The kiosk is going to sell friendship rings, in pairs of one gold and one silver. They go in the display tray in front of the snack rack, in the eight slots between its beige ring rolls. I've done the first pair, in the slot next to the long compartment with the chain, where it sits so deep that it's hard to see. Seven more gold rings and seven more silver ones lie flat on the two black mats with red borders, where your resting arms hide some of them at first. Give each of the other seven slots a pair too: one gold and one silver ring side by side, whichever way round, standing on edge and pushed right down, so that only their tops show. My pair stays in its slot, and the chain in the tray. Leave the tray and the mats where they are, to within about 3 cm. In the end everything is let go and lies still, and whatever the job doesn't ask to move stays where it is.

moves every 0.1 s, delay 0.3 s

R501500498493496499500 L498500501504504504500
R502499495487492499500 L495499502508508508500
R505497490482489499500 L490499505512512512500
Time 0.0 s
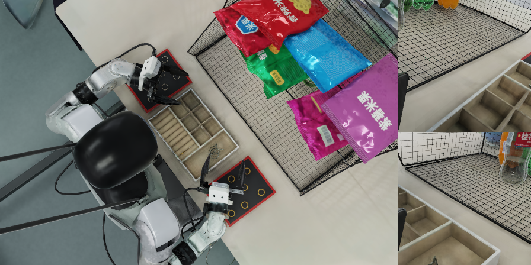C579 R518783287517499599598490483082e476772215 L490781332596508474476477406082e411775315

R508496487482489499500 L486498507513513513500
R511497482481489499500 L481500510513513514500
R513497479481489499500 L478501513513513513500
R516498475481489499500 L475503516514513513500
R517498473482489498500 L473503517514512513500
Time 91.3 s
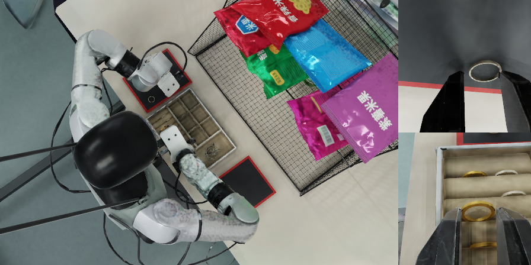C579 R476800309453553571584501555018e524753248 L461804354472592525431499427018e440743348

hold
hold
hold
R501502500499501499514 L499497499
R501501500499501499506 L499494499
R499498499496500498500 L500492498494501495500
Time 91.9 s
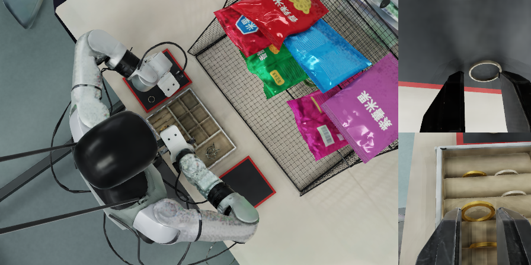C579 R476800309453553571584501555018e524753248 L461804354472593525431499427018e439743348

R498495498492499496500 L500492496489501491500
R501492495488500492500 L505490490485502486500
R505491491485501489500 L512488485483503483500
R514491481482501487513 L515485479482503482500
R520491473481501487513 L518484474481504482500
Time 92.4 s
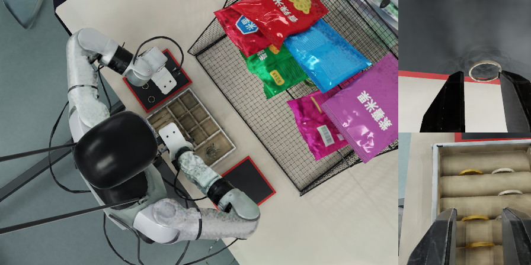C579 R476800310456559567584500555024e525750250 L460802354477596518431497428018e434740348

R525493467482501488507 L519485472483503484500
R526495466484501490500 L517487472485503486500
R525496467487501491500 L515489474487502488500
R525497467487501491500 L514490473487501489500
R525499466487500491500 L515491471487501489500
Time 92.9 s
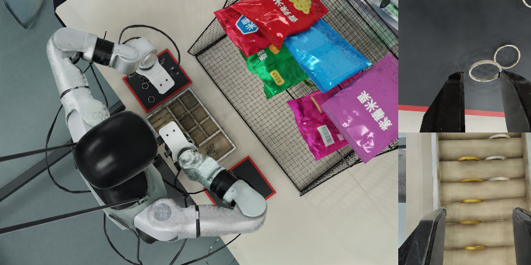C579 R484795300470582549583497555037e527737253 L465798345500600494427496431018e424736346

R526500467487500491500 L514492472487501489500
R526502467487501491500 L514493472487501489500
R528503467487501490500e497494482 L514494471487502489500
R528503467487501490500e497496483 L514494471487502489500
R529503469488500489500 L514496471487502489500
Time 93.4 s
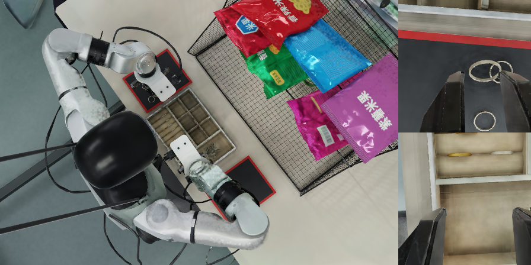C579 R495794286482593532583497556037e527727245 L471795333516595475425495434018e422735345

R530503469488500489500 L514497472487501488500
R530504469488500489500 L514497473487501489500
R530506468488501489500 L513498475487502489500
R529507469488500489500 L512499478487502489500
R527507472489501490500 L509501482489501490500
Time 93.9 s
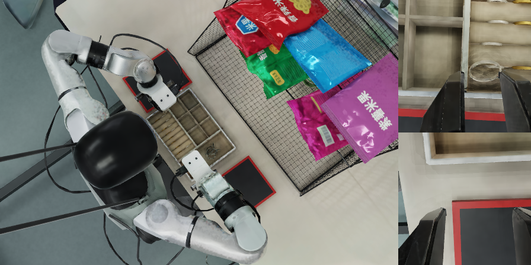C579 R506795271496599512582497557037e525725238 L476794321530586458423496437018e421738345

R519505479492501493500 L506500488492501493500
R516506482492501493500 L505501490493501493500
R516506485492501492500 L504502492492501493500e497514497
R515506486492501492500 L504503492492501493500e496515497
R513504488494502493500 L505500495494501493500
